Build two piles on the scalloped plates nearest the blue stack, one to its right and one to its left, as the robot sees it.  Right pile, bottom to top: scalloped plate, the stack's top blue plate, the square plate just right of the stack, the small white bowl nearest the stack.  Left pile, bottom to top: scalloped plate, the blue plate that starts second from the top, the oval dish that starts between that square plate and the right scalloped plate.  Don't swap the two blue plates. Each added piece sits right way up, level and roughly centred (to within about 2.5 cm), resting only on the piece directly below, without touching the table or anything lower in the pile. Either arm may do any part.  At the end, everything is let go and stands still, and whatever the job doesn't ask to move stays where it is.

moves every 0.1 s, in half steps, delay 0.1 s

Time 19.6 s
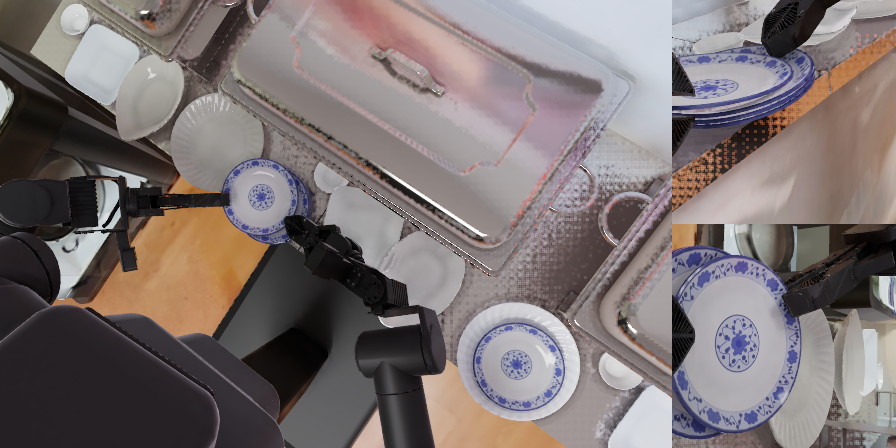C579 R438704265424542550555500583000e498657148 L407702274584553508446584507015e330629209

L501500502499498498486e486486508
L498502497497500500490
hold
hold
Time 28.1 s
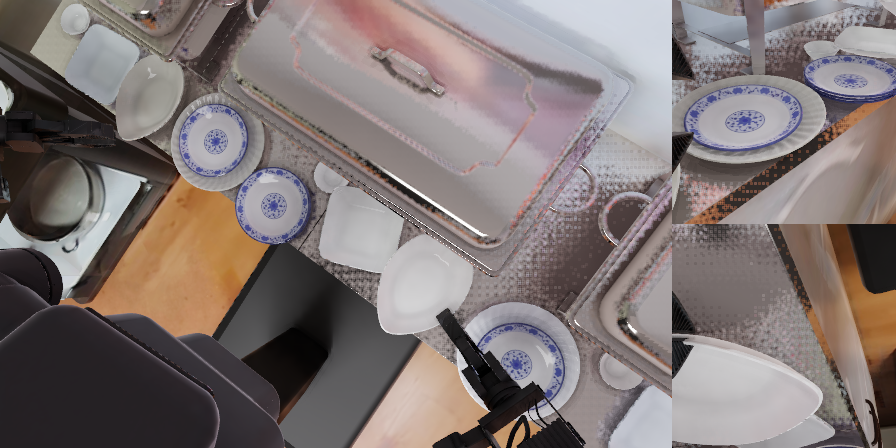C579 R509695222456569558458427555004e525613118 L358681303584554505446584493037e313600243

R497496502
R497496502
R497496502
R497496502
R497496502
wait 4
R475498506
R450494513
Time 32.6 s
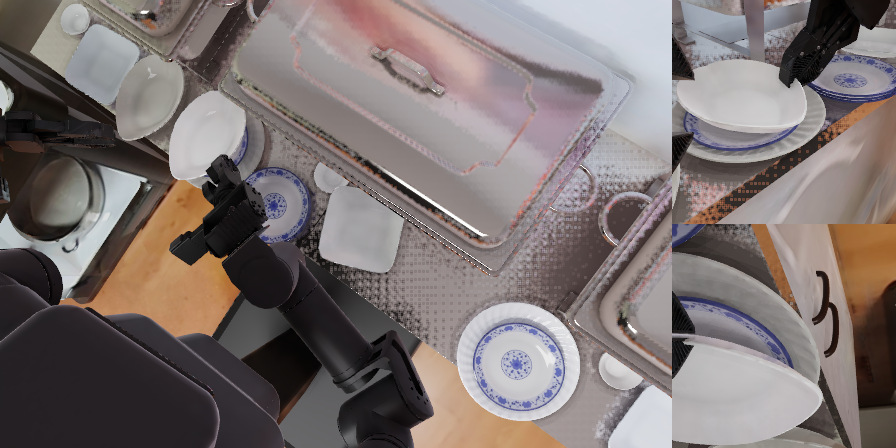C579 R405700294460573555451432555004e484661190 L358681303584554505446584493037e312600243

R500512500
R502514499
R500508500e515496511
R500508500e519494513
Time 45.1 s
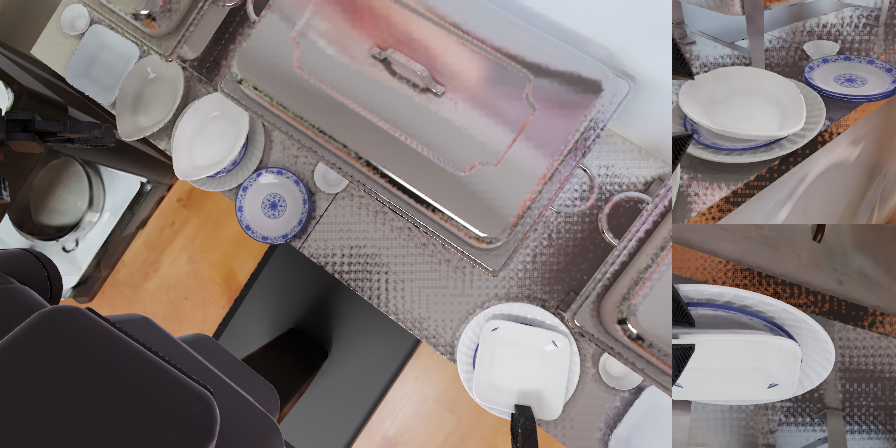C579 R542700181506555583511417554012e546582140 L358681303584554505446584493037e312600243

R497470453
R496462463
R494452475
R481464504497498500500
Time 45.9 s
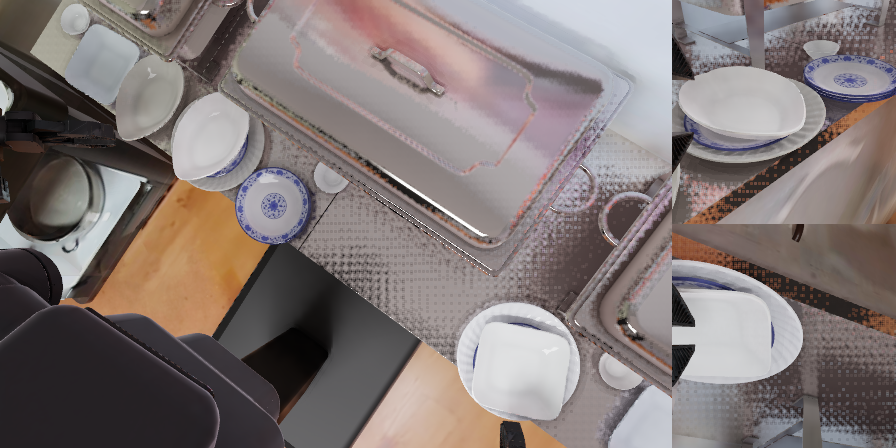C579 R533690182503559581507420559013e548572148 L358681303584554505446584493037e312600243

R415502615494488499500
R411500618496488498500
R411500618496490498500
R407500616496490501500
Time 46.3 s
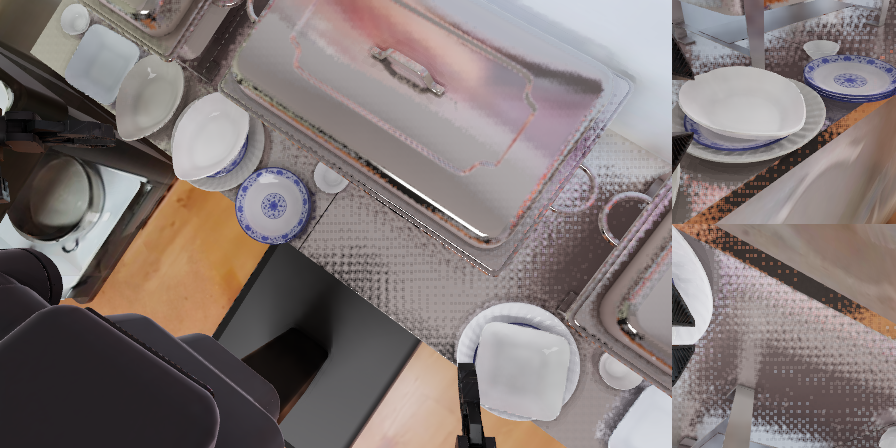C579 R513692207497565576499424565013e548576147 L358681303584554505446584493037e312600243

R407500616496490501500
R410500616496490501500
R414500614496492501500e415654364
R416498614497494500500
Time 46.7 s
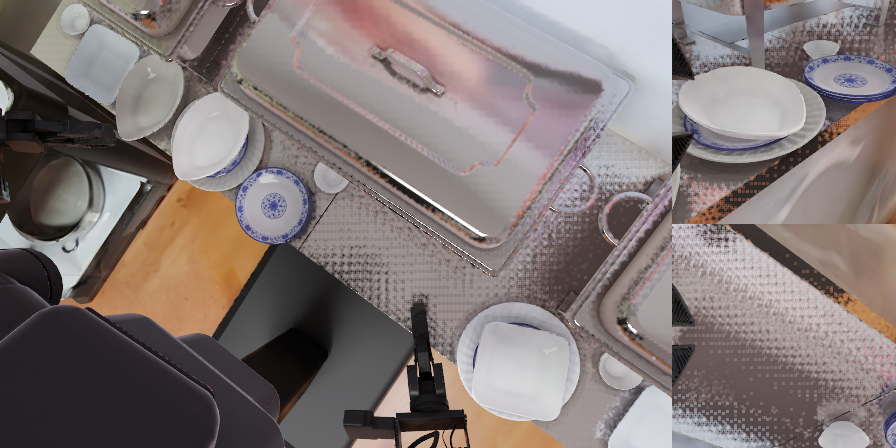C579 R493693229489569571492428569013e540598136 L358681303584554505446584493037e312600243

R425504616493496497500e328726403
R421500635496494498500e348726496
R417490643502492499500
R419490629499492498500
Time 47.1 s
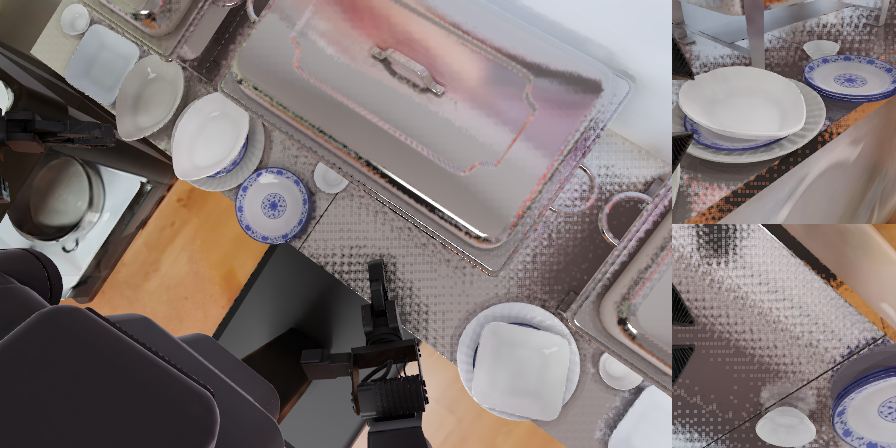C579 R477696251487575565486434573013e515634127 L358681303584554505446584493037e312600243

R420494616497490500500
R434498597500492500500
R450504576500494500500
R469516551
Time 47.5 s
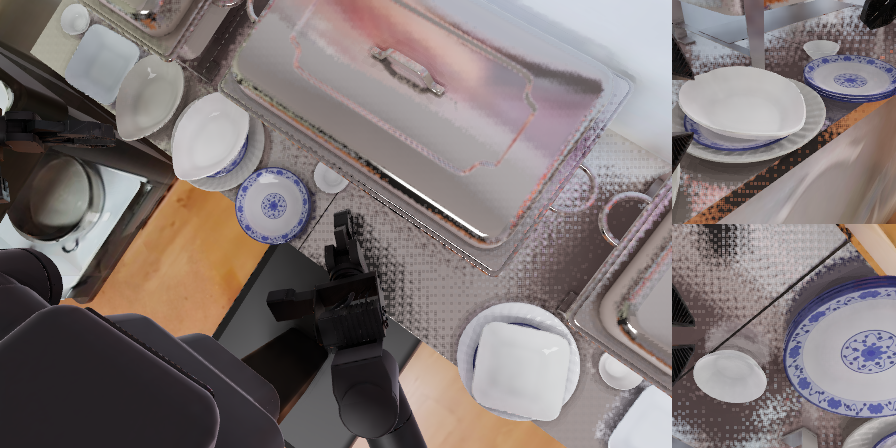C579 R465696268485576563482435574013e504653143 L358681303584554505446584493037e312600243

R485522537
R494516516
R496504505
hold
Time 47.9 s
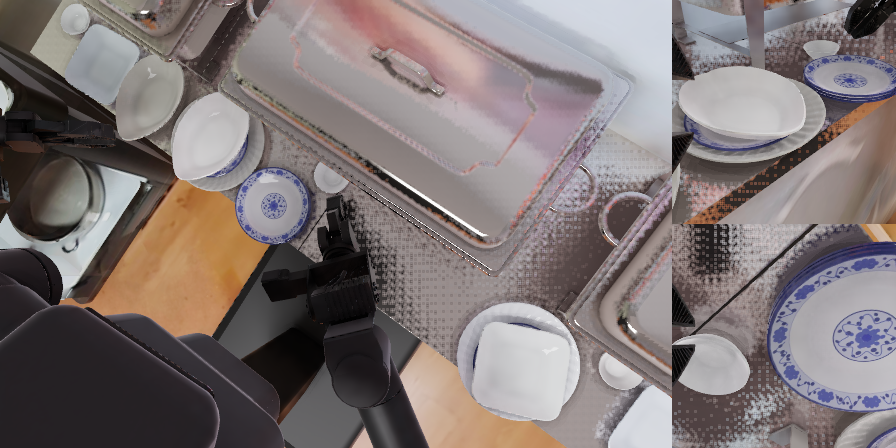C579 R462700273484577562482436574013e501657150 L358681303584554505446584493037e312600243

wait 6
R499512508
R497522517
R498524518
R497520517
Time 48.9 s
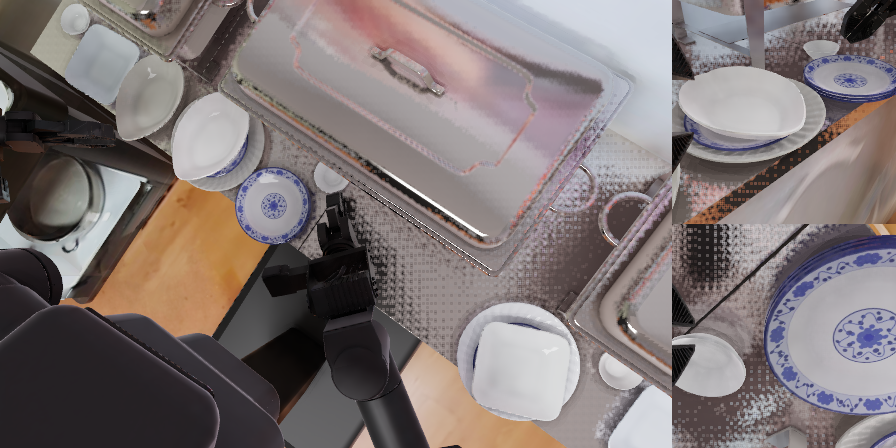C579 R461702276484576562481435574013e500658152 L358681303584554505446584493037e312600243

R498518514
R496516512
R498514511
R495512511
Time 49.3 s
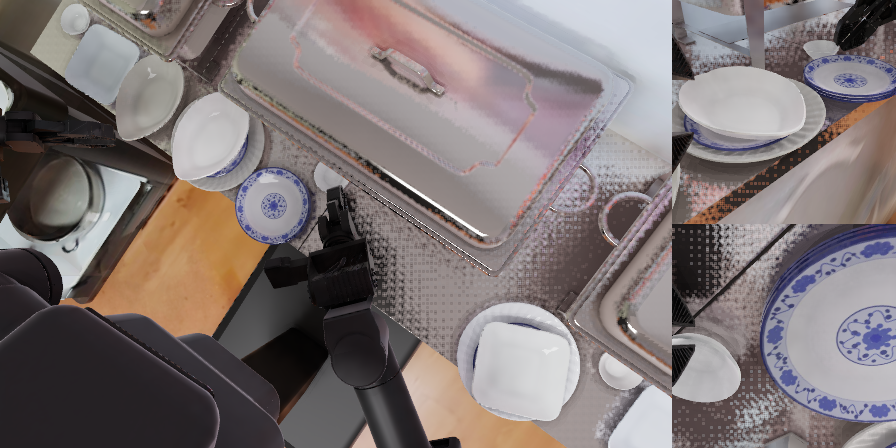C579 R461706278484576562481435574013e499659155 L358681303584554505446584493037e312600243

R499508506499500498495
R500504500499500498495
R500502497500500500488
R500502497500500500490
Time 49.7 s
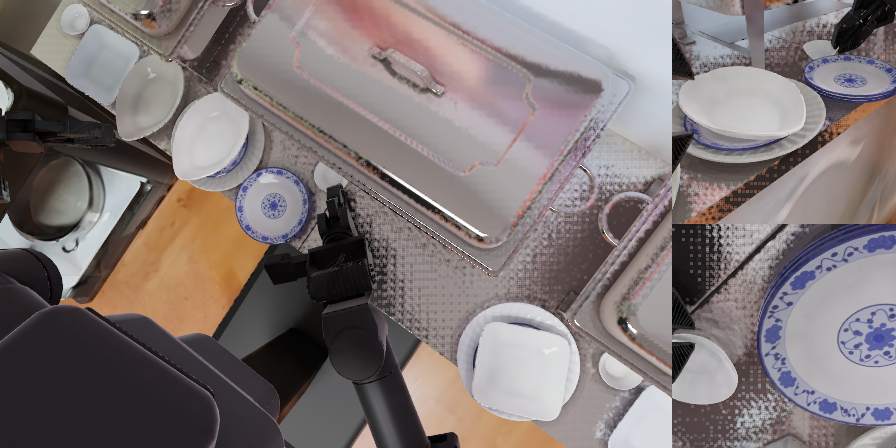C579 R461707280484576562481436574007e498659156 L358681303584554505446584493037e312600243

R500504497
R500504497
R503488493
R503472491
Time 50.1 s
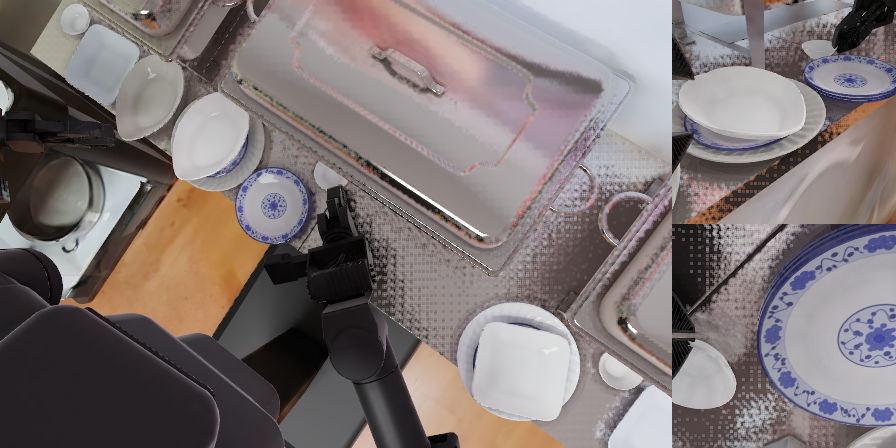C579 R460707279484576562481436574004e498659156 L358681303584554505446584493037e312600243

R503460491
R503456491
R504462492
R504470495
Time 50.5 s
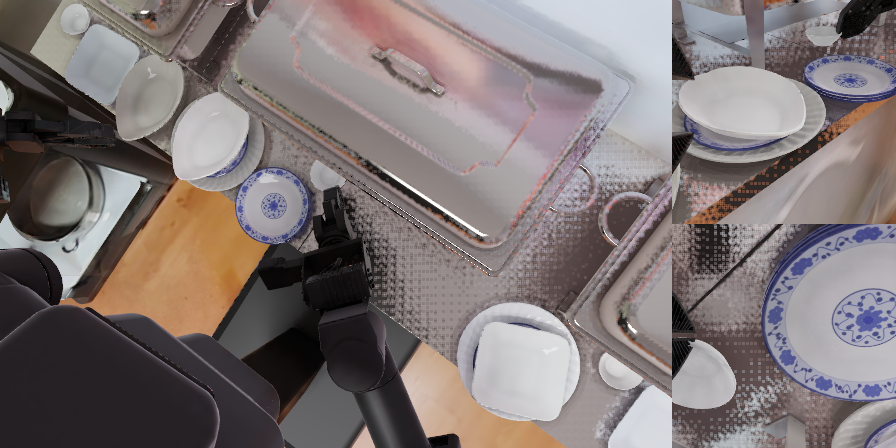C579 R460699278484576562480436574004e499659155 L358681303584554505446584493037e312600243

R504486495
R503496498
R505502497
R505502497
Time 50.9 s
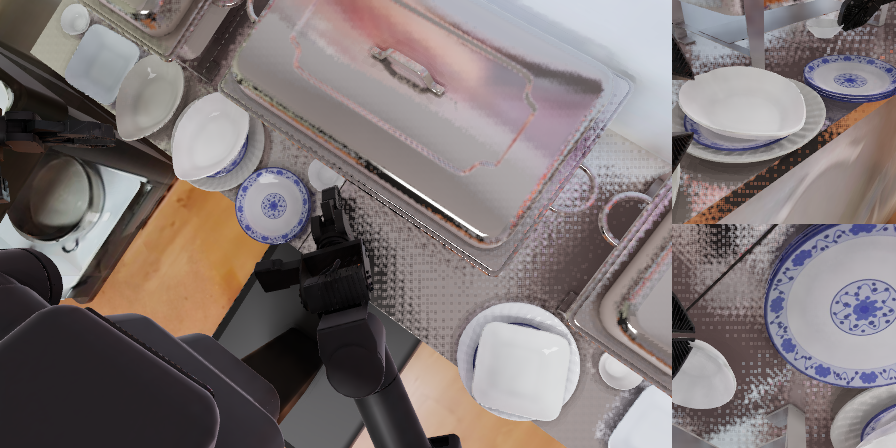C579 R461696278484576563481435574004e500658154 L358681303584554505446584493037e312600243

R503502498
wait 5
R514500478
R527500459
R549502430
R561502409
R570504398498500497496
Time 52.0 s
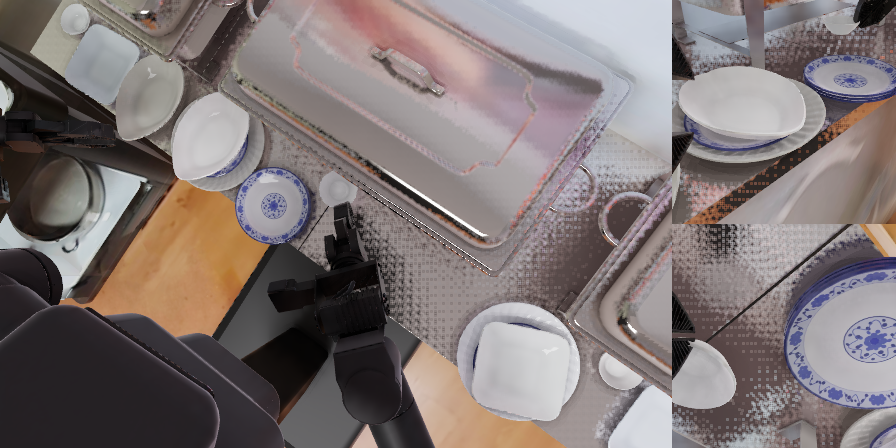C579 R467696268484576563481435574004e506652144 L358681303584554505446584493037e312600243

R574502397
R578500399
R581502400495500496496
R582500401495498496496e588334465
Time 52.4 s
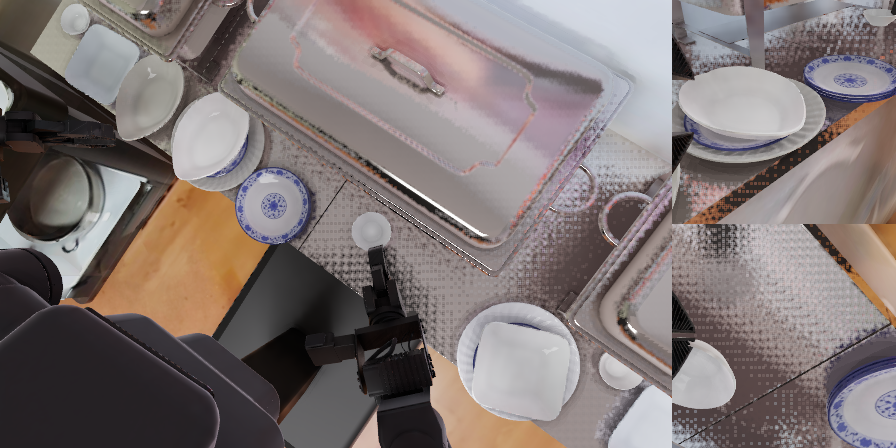C579 R483696248484576563481435574004e523629129 L358681303584554505446584493037e312600243

R582498401495498496496e636278549
R582502401495498496496
R584504393494494495496e610258694
R600506381492494491496e545302649
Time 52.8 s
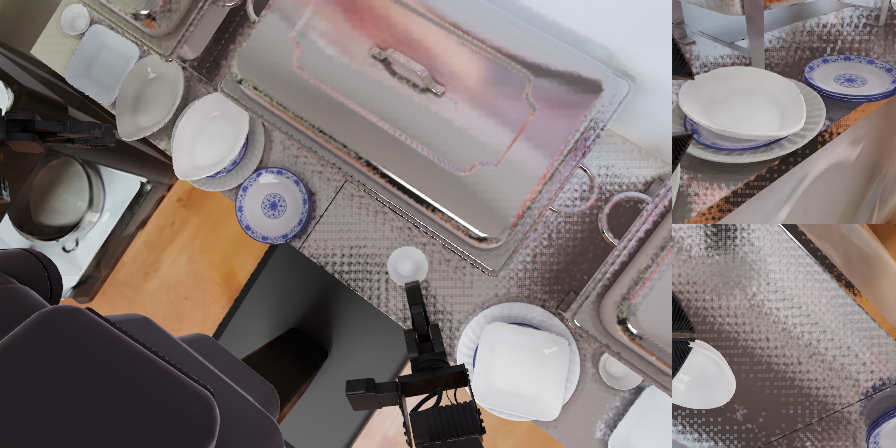C579 R497694233484575564483434573004e544591138 L358681303584554505446584493037e312600243

R617502384492496489496e500354588
R610500402494498492496
R602502412
R605504417
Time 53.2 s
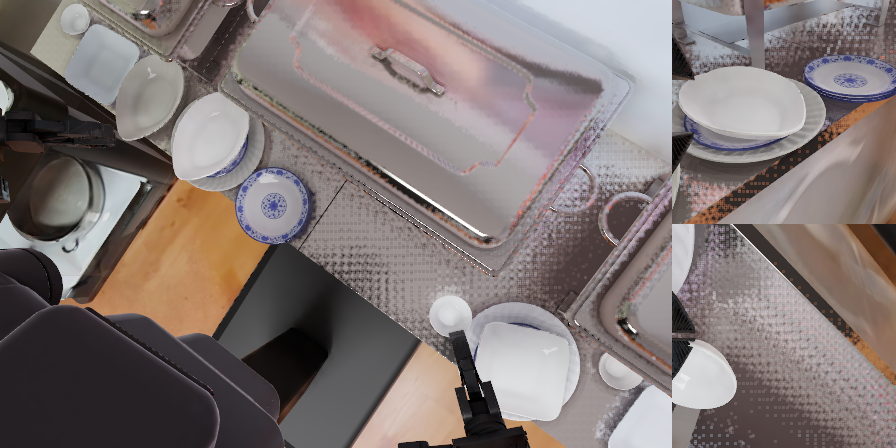C579 R517694212485577562479437575004e548564157 L358681303584554505446584493037e312600243

R606506421497500495496
R597508433497500495496
R586510442
R562518457
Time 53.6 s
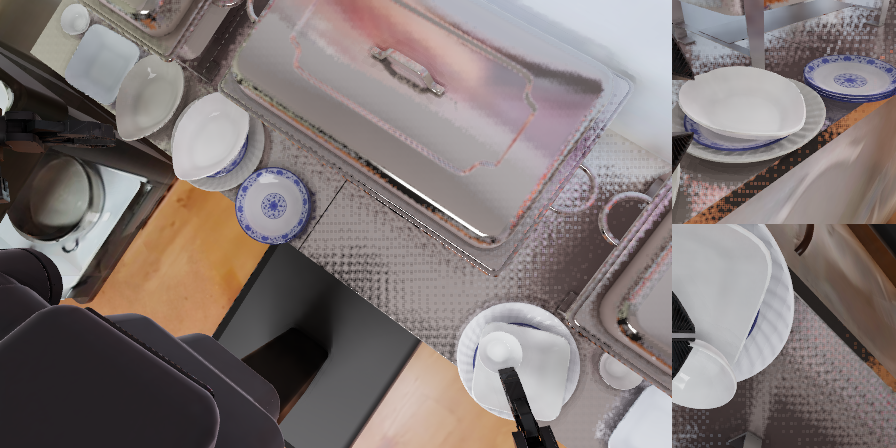C579 R539695197486578561478438575004e547560158 L358681303584554505446584493037e312600243

R542526469
R514530485
R505532497
R497520500
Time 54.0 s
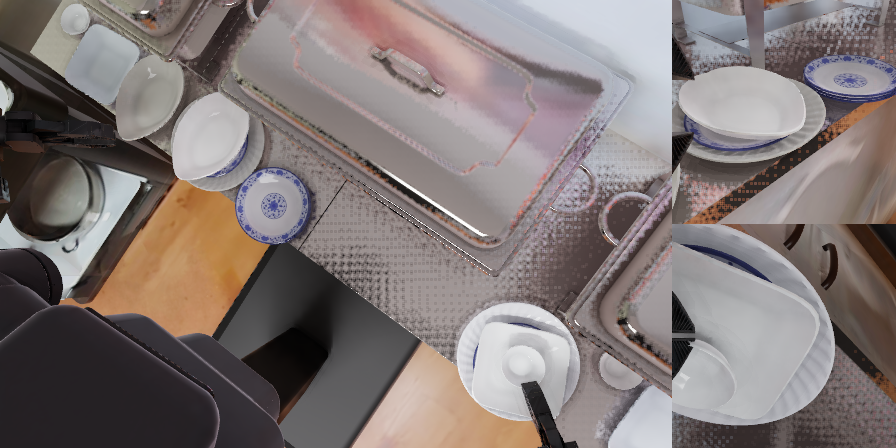C579 R544700193487579560478439576004e548563157 L358681303584554505446584493037e312600243

R497508500
hold
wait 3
R499506498
R500510497
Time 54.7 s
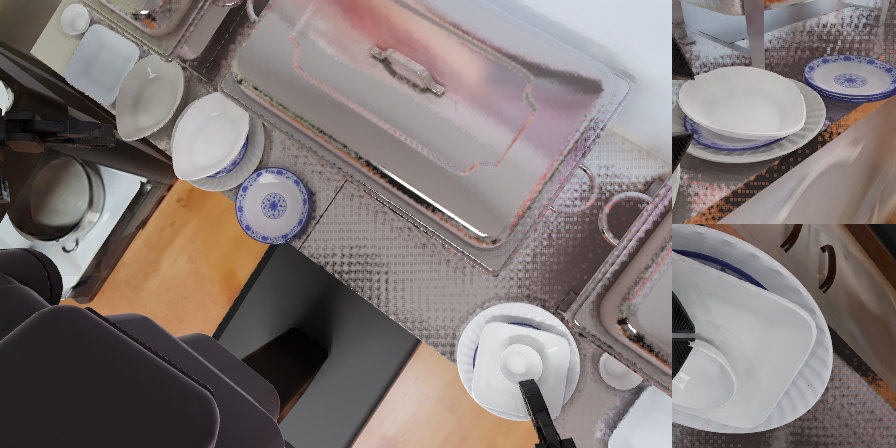C579 R544702193487579560478438576004e549566155 L358681303584554505446584493037e312600243

R500508497
R500510497
R499512498
R499510498
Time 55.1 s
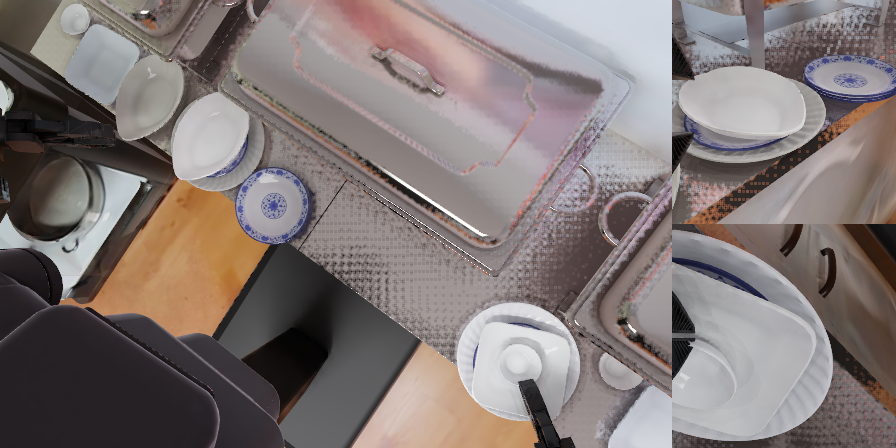C579 R544704192487579560478438575004e549568155 L358681303584554505446584493037e312600243

R500500500
R500500500
hold
R500498500
R500496497
hold
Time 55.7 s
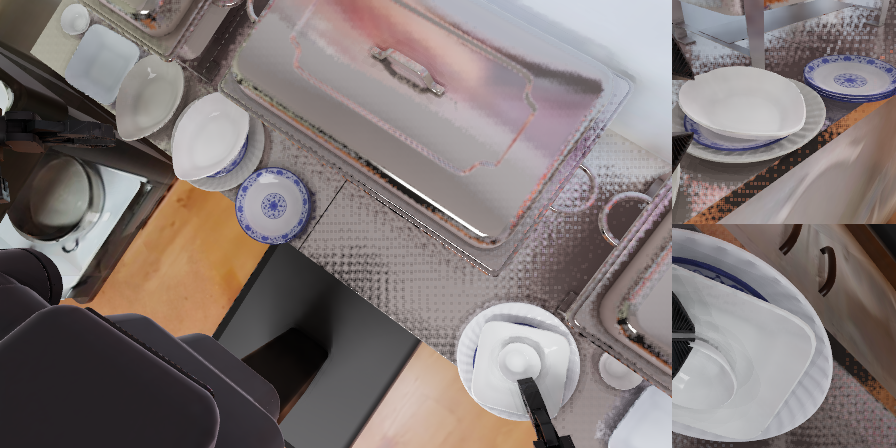C579 R544704193487579560478438575004e549568154 L358681303584554505446584493037e312600243

hold
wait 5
R499498506502500499514
R499494508502500499510
R501482494500500500508
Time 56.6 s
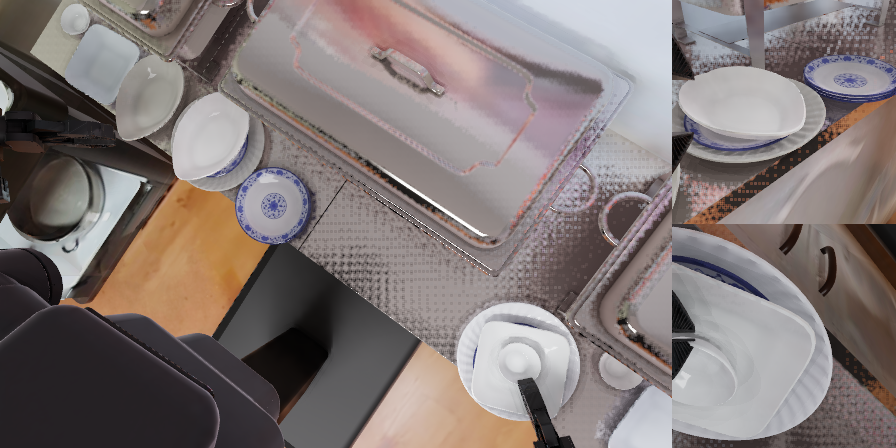C579 R544703193487578561478438575008e549567155 L358681303584554505446584493037e312600243

R505472482
R506468474
R507466471
R508456473
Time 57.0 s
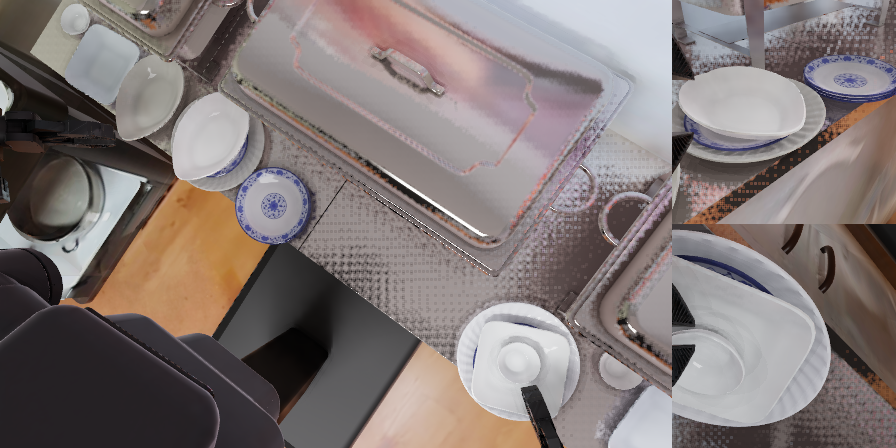C579 R544697190487578561478438575013e548562157 L358681303584554505446584493037e312600243

R506446474
R508436470500500500506
R509430464500500500506
R510436459497500500517
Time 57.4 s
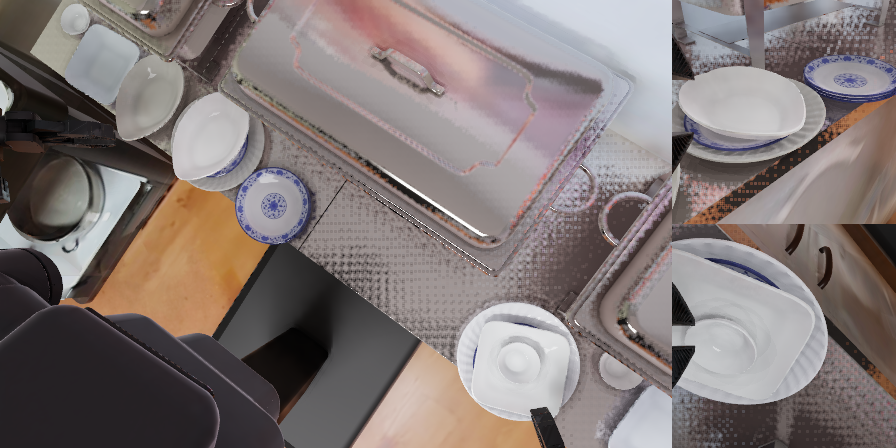C579 R546684184487578562478437575017e544552162 L358681303584554505446584493037e312600243

R511446456497500500515
R508462465499500498516
R507474475499500498509
R504488488499500498505
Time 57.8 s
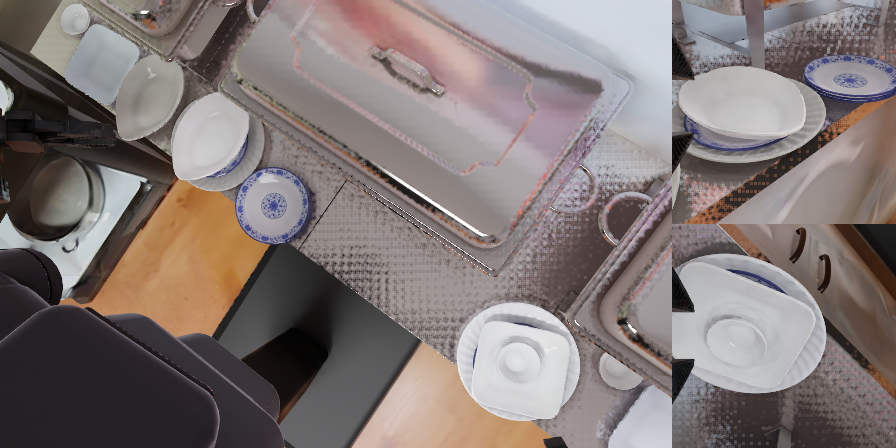C579 R547675177487578561478438575035e541546164 L358681303584554505446584493037e312600243

R501496494
hold
hold
hold
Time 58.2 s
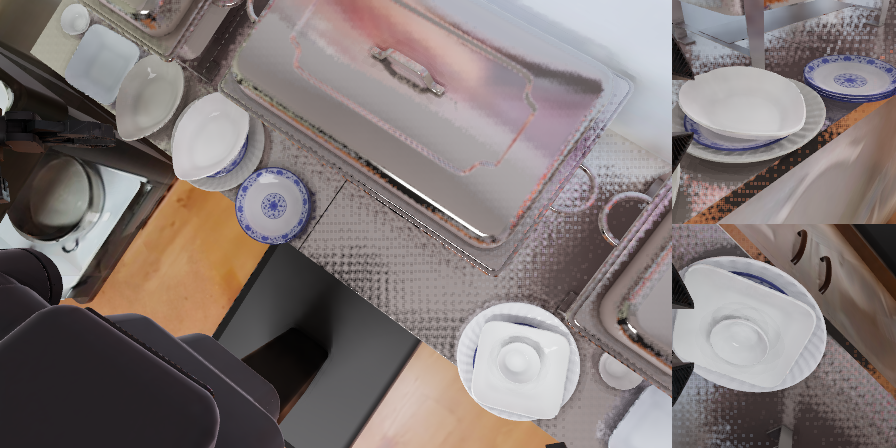C579 R547674177487578561478438575036e540545165 L358681303584554505446584493037e312600243

hold
hold
hold
hold
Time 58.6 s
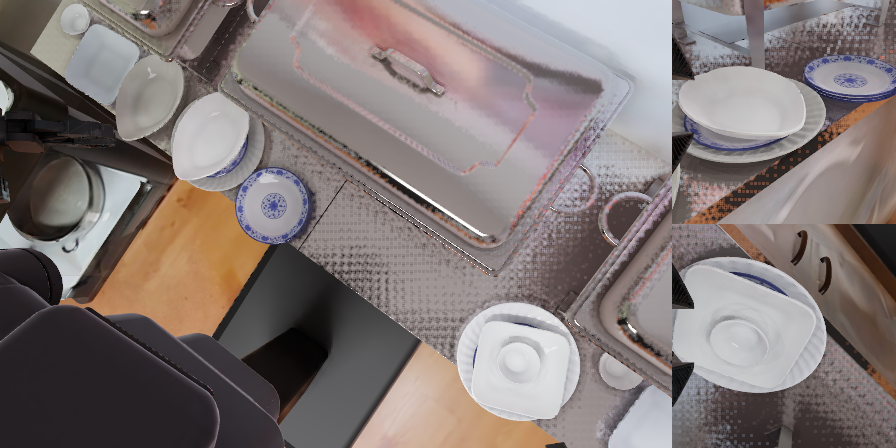C579 R547674176487578561478438575036e540545165 L358681303584554505446584493037e312600243

hold
hold
hold
hold
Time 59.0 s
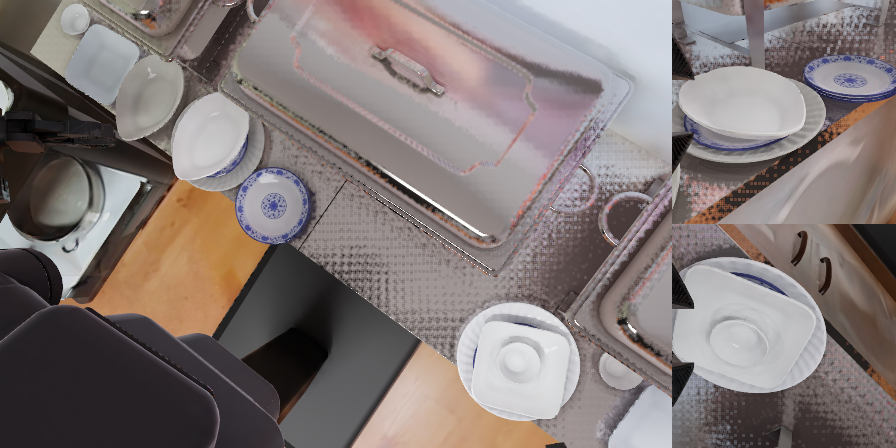C579 R547674176487578561478438575036e540545165 L358681303584554505446584493037e312600243

hold
hold
hold
hold
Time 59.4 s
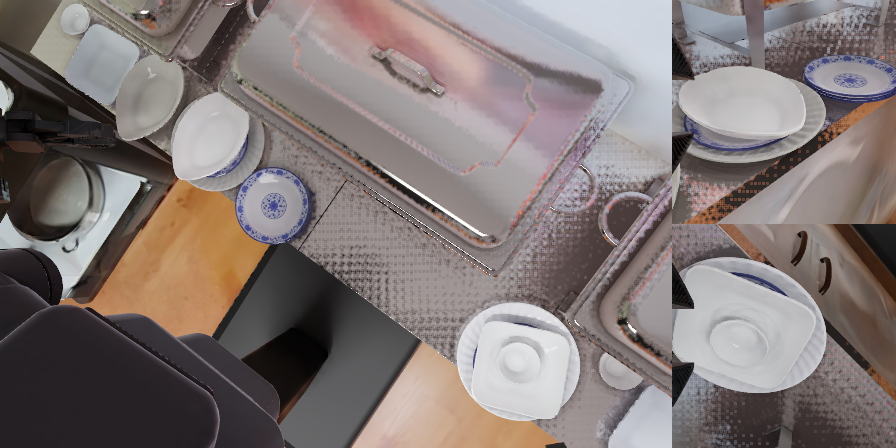C579 R547674176487578561478438575036e540545165 L358681303584554505446584493037e312600243

done
